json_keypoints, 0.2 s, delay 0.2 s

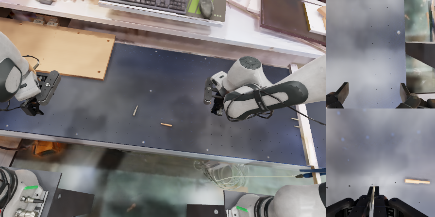R 432 -304 45, -1 -1 -100, 100 -9 -1, 7. L 315 419 130, 0 -1 -100, -100 8 0, 89. Camera 0 1 838, 46 -6 -89, 9 -99 11
{"right": {"points": [434.0, -302.5, 164.6, 418.9, -302.4, 44.8, 445.4, -304.8, 44.4]}, "left": {"points": [314.9, 420.1, 250.2, 260.6, 423.5, 130.1, 369.4, 414.3, 130.3]}}

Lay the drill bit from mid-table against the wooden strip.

{"right": {"points": [414.3, -448.6, 174.3, 403.9, -447.3, 54.3, 424.0, -448.8, 54.2]}, "left": {"points": [315.0, 420.1, 250.2, 260.5, 423.6, 130.2, 369.3, 414.2, 130.1]}}
